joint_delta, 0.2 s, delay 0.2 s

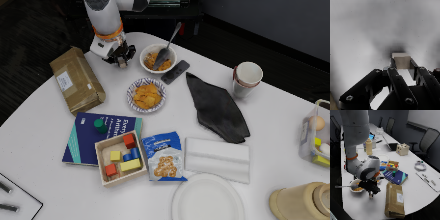R joints -3 31 -1 -150 -5 172 -18, 351 -28 33, -17 -1 -99, -29 96 3, 27. Camera 922 167 732, -45 -2 -89, -2 100 -1

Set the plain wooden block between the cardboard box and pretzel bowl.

R515520488535495497508473
